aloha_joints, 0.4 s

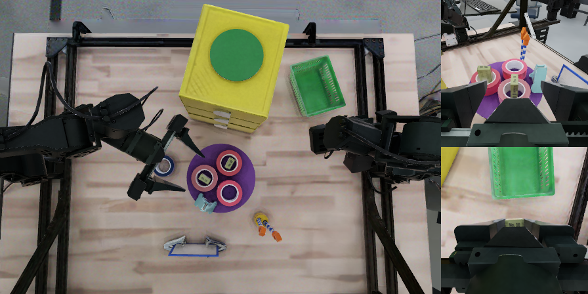R joints -13 63 42 -61 20 -118, 102 -291 109, 36 8 -93, 22 -98 0, 25. L joints 15 84 41 12 42 -159, -10 61 179, -48 -80 -36, -86 51 1, 78. Camera 1 3 699, 8 -2 -100, 0 -100 2
[0.270, 1.465, 0.714, 0.217, 0.736, -2.778, 0.99, -0.231, 1.098, 0.742, -1.059, 0.348, -2.051, 0.32]

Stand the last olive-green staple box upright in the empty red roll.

[0.270, 1.465, 0.714, 0.217, 0.736, -2.778, 1.00, -0.141, 1.275, 0.989, -1.139, 0.352, -2.007, 0.14]
